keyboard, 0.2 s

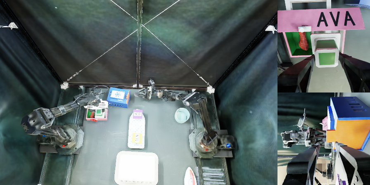R 5 1142 537, -100 0 -1, 0 100 0, 27. L -254 1155 407, -1 100 2, 100 1 1, 44. Camera 1255, 2 90 43, 100 -2 0

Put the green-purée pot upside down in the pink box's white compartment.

R> x1 L> x16
